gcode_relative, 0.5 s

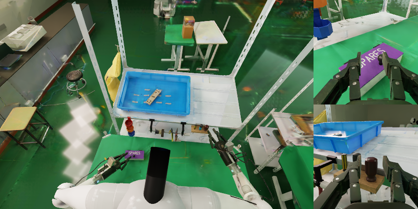R 477 -380 325, 90 41 14, 41 -91 4, 37. L 372 209 79, 72 -66 -20, -66 -75 5, 37. Camera -117 1 1281, 65 1 -76, 4 -100 3

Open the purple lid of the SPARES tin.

T1 G91 G1 X0.0 Y0.0 Z0.0 A0.0 B0.0 C0.0 S38.3
T2 G91 G1 X-17.0 Y0.0 Z-8.7 A0.6 B2.9 C-4.2 S35.6
